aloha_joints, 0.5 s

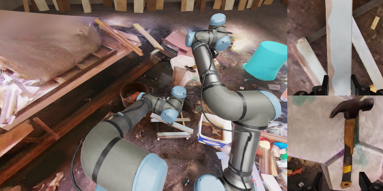R joints -89 -124 -44 -85 76 -116, 795 -412 373, 28 -21 -94, 88 44 17, 60. L joints -118 -99 -110 -62 89 -91, 386 -123 127, 0 0 -100, 89 -45 0, 36. Camera -70 53 946, 65 1 -76, 0 -100 -2
[-2.051, -1.723, -1.919, -1.087, 1.549, -1.583, 0.41, -1.555, -2.164, -0.776, -1.484, 1.331, -2.027, 0.68]

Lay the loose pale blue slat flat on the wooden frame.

[-1.960, -2.055, -1.605, -1.059, 1.545, -1.957, 0.00, -1.555, -2.164, -0.776, -1.484, 1.331, -2.027, 0.69]
